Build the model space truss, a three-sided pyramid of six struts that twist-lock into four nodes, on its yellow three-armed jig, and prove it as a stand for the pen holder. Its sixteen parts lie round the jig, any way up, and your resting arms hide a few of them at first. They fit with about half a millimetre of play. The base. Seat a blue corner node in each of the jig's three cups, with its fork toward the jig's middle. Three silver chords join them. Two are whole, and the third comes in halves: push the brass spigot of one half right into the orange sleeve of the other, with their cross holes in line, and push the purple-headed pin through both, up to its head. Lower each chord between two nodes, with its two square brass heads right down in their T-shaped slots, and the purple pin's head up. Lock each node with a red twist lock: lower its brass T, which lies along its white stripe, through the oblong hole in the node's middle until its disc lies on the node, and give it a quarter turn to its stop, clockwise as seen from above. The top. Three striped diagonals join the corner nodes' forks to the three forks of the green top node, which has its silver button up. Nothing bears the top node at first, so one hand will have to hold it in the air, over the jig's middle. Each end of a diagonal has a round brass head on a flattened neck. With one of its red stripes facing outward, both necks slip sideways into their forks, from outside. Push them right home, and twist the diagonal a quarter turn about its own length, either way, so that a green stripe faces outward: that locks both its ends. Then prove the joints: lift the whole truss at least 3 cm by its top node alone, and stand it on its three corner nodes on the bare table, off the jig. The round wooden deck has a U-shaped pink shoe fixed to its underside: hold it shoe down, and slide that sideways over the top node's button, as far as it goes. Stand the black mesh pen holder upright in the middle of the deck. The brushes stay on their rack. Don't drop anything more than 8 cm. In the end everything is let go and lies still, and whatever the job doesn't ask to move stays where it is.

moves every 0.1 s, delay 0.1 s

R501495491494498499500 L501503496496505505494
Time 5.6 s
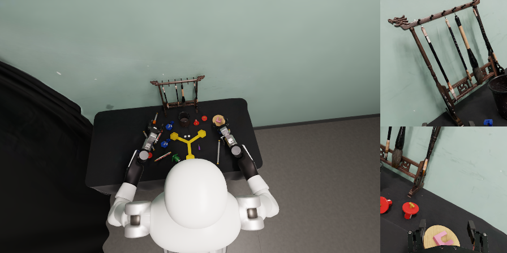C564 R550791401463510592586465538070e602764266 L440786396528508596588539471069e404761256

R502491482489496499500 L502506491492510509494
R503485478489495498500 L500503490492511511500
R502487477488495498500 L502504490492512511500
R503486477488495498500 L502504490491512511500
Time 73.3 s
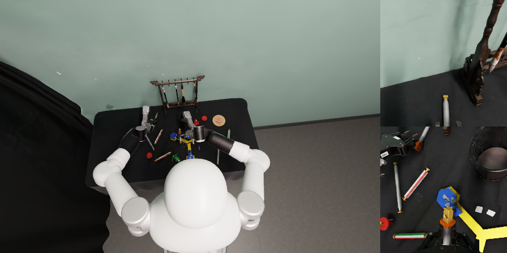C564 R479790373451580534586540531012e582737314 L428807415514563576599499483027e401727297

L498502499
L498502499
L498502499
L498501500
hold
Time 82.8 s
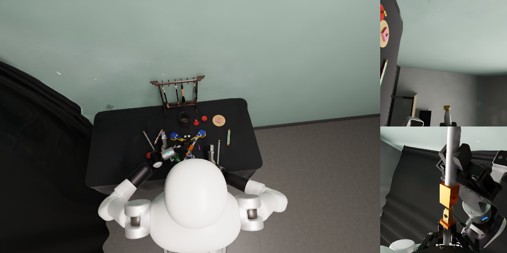C564 R491760326420446528451584524012e604761270 L506762352590488542483402510012e399756263

R503500505
R503499505
R503500506
R504500507
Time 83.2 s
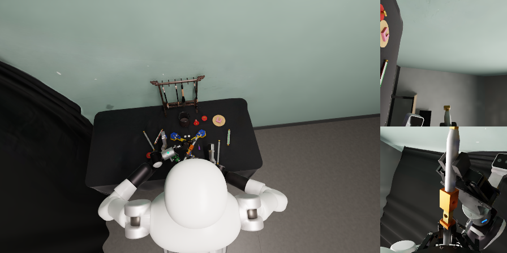C564 R492760328420446528451584524012e604761271 L506762352590488542483402510012e399756263

R504500506
R503500504
R501500502
hold
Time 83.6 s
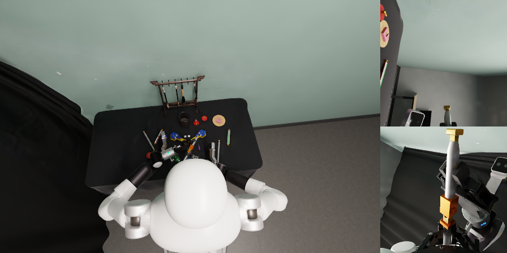C564 R493760330421446528451584524012e604761271 L506762352590488542483402510012e399756263

hold
R501500502
R502500504
R503500505
R503500505
R503500505
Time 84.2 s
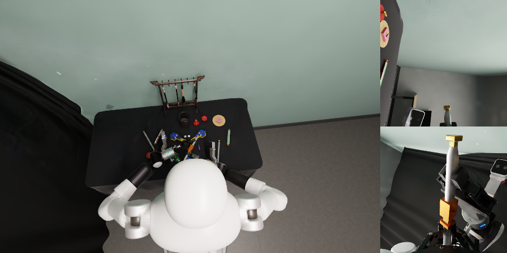C564 R494760331420446528452584524012e604761272 L506762352590488542483402510012e399756263

R503500506
R503500506
R503500505
R502500503
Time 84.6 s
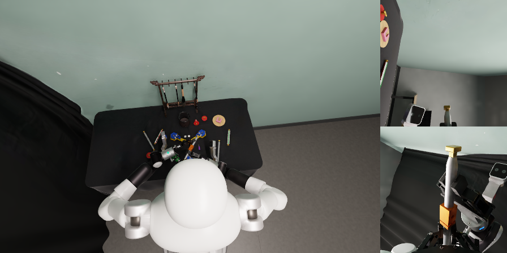C564 R495760333420446528452584524012e604761273 L506762352590488542483402510012e399756263

hold
hold
hold
L500500500500500500514
L500500500500500500509
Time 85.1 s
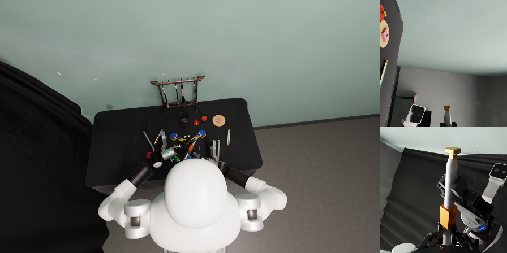C564 R495760333420446528452584524012e604760273 L506762352590488542483402510013e399756263

L500500500500500500507
hold
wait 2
L485503503
L471506506
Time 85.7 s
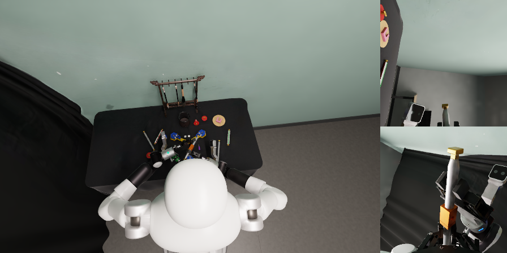C564 R495760334420446528452584524012e604760273 L503762352590487541482402509020e398754262

L469508508
L472502506504501507500
L471497505508502513500e487487496
R498508508495504496490 L471492507511502516500e486485497
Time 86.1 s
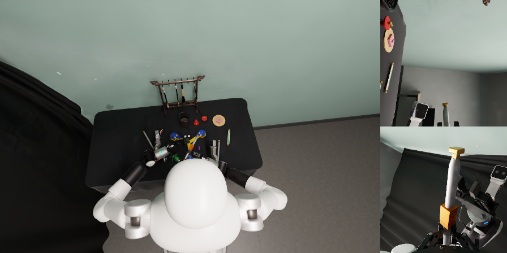C564 R495760334420446528452584524012e605760272 L493763354592495539492400505020e393750261

R496515518489508493490 L475491504511503515500
R496518520486509492490 L476493503511503515500
R496517520486509492490 L477495504511502515500
R497517520487509492490 L477500503510503516500
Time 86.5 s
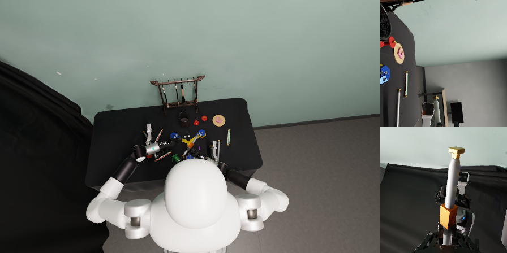C564 R493767342420463547465593513012e606760270 L483761354593510536514402490020e388743261

R497517519487509492490 L477502503510503516500
R496517519486509491490 L476503505511502516500
R496516519486509492490 L477504504511503515500
R496515520487509492490e491510492 L477506503511503515500
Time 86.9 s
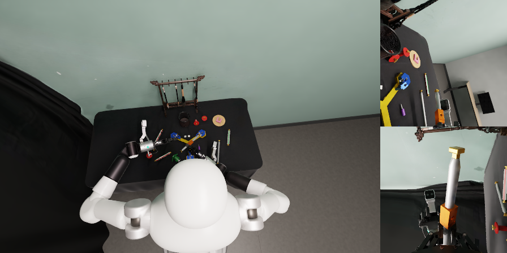C564 R492775351424485563480598498012e605761269 L474763355590526534536410474020e384737261

R495516520487509492490e486513492 L477507504510502515500
R496515520487510493490 L477508504510503515500
R495515520486509493490 L477508503511503515500
R494514520487509493490 L477509504510503515500
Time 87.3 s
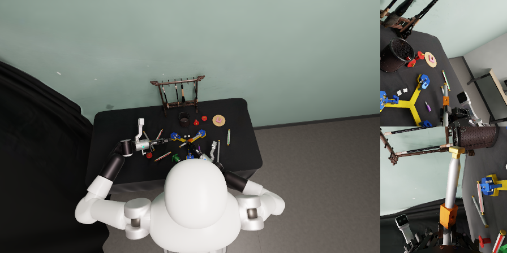C564 R490784359433510573492598480012e600765268 L464768356584541535554426460020e382732260

R495512521488509492490e476514506 L478510503510503515500
R494513520487509492490e472514507 L478510503510503515500
R494513521487510493490 L477511502510503515500
R494514522487509493490 L478510502510503515500
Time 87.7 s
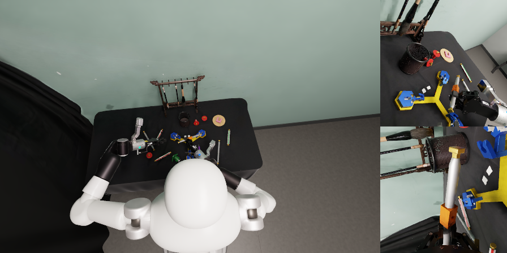C564 R489791368447533578501592462012e591769273 L454772358575554539566446448020e379728258

R494515522487509492490 L478510502510503516500
R494514522487509492490 L478510502510503515500
R492514521488508492490e465499527 L478510502510503515500
R493513522488508492490e465496527 L479511501510503515500
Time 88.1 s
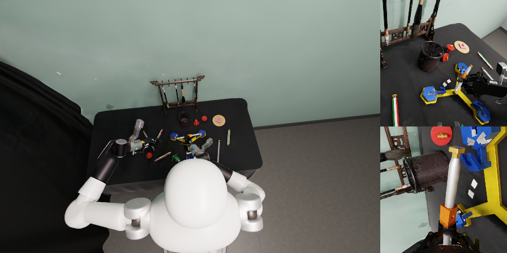C564 R487800377465557575506581442012e577769284 L444777359561565546574474438020e378723255

R494512519489508493490 L481510500508503513500
R495506515493506495490 L487508499505502509500
R496508509495503497490 L491506500504501506500
R498510506496502498490 L492505500504501505500
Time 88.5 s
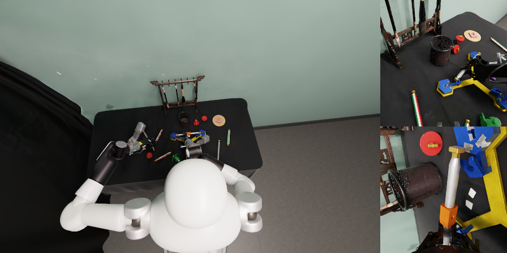C564 R485803382474565571507575434012e569767290 L439780359554568549575488435020e377720254

R499511504497502498490 L493505500503501505500
R498509503498502498490 L494504499502501504500
R498508503498501498490 L495503499502501504500
R499509502497501499490 L495503500502501504500
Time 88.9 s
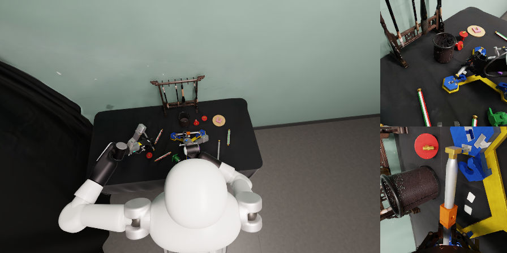C564 R485806384478568570507573432012e565767292 L436781359550570551574496433020e376719253

R499509502497501499490 L496503500502501503500
R499508502497501499490 L496503500502500503500
R499504501 L497503499
L499502498
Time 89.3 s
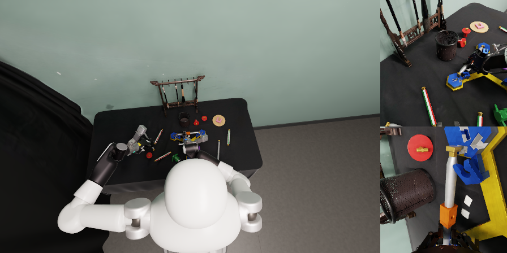C564 R485809385479570568507570429012e563766293 L435782359548570553574500433020e376718252

hold
hold
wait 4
R500502500500501499490
R499504500
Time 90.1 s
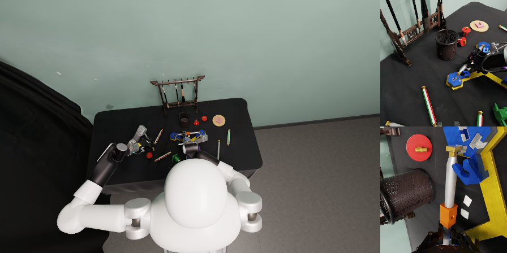C564 R485809385480571568507570429012e563766293 L435782359548570553574500433020e376718252

R499504500
R500504500
R500505499
R500506498
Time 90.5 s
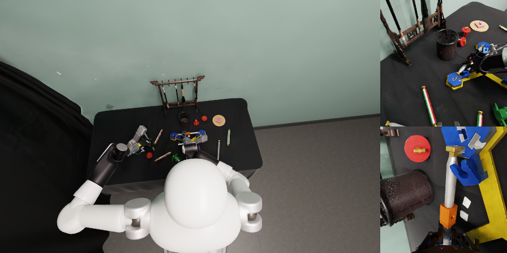C564 R485811385481570568507570429012e562766293 L434782359548570553574500433020e376718252

R500504498
R501503499e503498503
R501503499e503498503
R501503499
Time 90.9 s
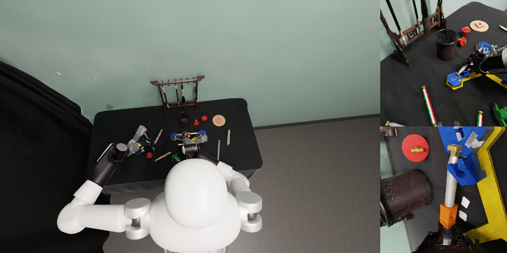C564 R485811385480570568507570429012e562766293 L434782359548570553574500433020e376718252

R501503499
R501503499
R501502499
R500502499
R500502499
hold
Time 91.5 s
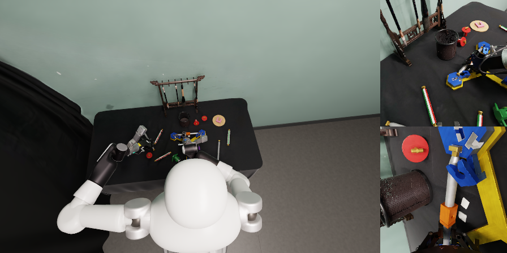C564 R485812385481571568507570429012e562766293 L434782359548570553574500433020e376718252

hold
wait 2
R499500500
R499502501
R499504501499499500490
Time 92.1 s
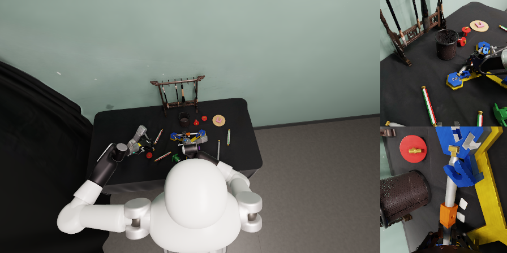C564 R485812385481571568507570429012e562766293 L434782359548570553574500433020e376718252

R499505500
R499502500
hold
hold
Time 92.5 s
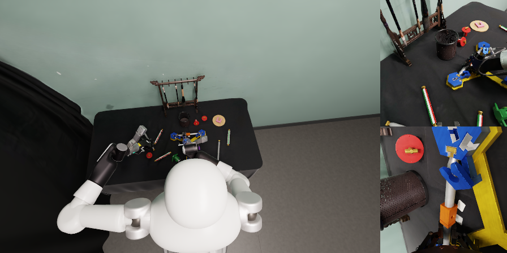C564 R485814385481571567508569428012e562766293 L434782359548570553574500433020e376718252

hold
R499500500500500500514
R499500500500500500509
R500500500500500500506
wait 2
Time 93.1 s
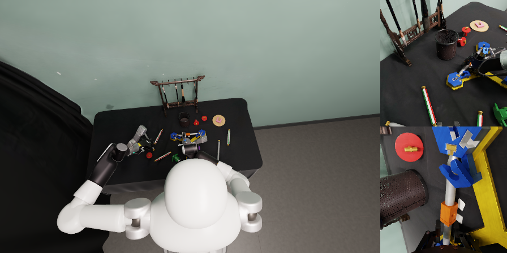C564 R485813384481572567508569428020e565766293 L434782359548570553574500433020e376718252

hold
R504486487
R507471473501499499500
R503476478503491496500
R502489488505485492500
R504495496506484490500
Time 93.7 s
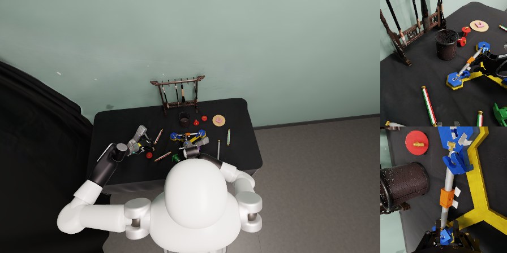C564 R486806376477571567520571432020e571764294 L434782359548570553574500433020e376718252

R502496497505484490500
R502497497505484490500
R502496498505484490500
R502497498505484490500
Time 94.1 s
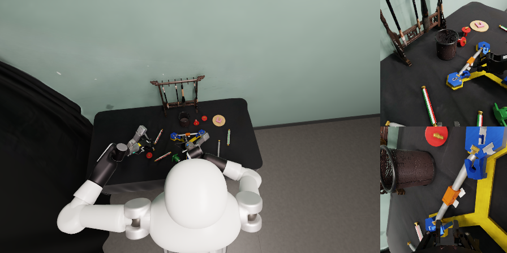C564 R487806374471570565548570447020e579760297 L434782359548570553574500433020e376718252

R502496498506484490500e513493503
R502497497505484490500e512493502
R502498496504484490500
R502497498505484490500
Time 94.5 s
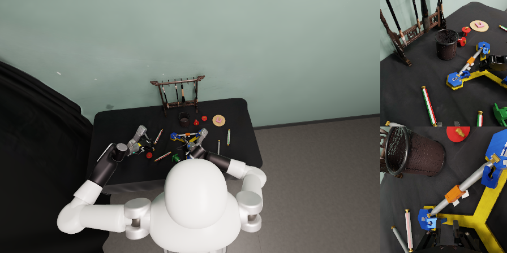C564 R487806372466570563566565463020e583757299 L434782359548570553574500433020e376718252

R502496498506484490500
R502496498506484490500
R501497498505483491500
R501496498505483491500
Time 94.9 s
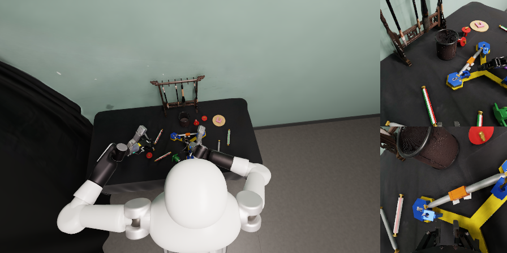C564 R488806371460571558581557486020e588752301 L434782359548570553574500433020e376718252

R502496499506484490500
R501496498506484490500
R501497497505484490500
R502497498505484490500
